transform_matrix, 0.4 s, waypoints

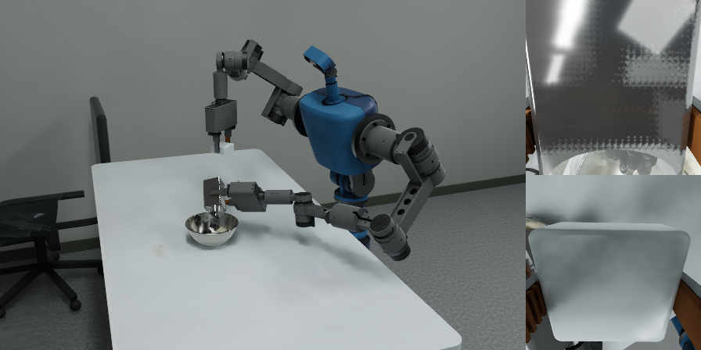R 444 -154 260, 0 0 -100, -84 -54 0, 59. L 511 -54 122, 69 -71 -13, -54 -39 -75, 60. Base. Head -14 45. Camera 1197 1521 826, -45 -83 -34, -88 48 0
right matrix: 0.544 -0.839 -0.004 0.444 -0.839 -0.544 0.004 -0.154 -0.005 0.001 -1.000 0.260; gripper: 0.059
left matrix: -0.482 -0.542 0.688 0.511 -0.583 -0.387 -0.714 -0.054 0.653 -0.746 -0.129 0.122; gripper: 0.060
base: 0.000 0.000 0.000
head: -0.243 0.786

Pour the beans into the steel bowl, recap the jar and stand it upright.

right matrix: 0.545 -0.838 -0.004 0.444 -0.838 -0.545 0.003 -0.154 -0.005 0.001 -1.000 0.260; gripper: 0.018
left matrix: -0.337 -0.641 0.689 0.525 -0.419 -0.554 -0.720 -0.042 0.843 -0.531 -0.082 0.116; gripper: 0.018
head: -0.242 0.785
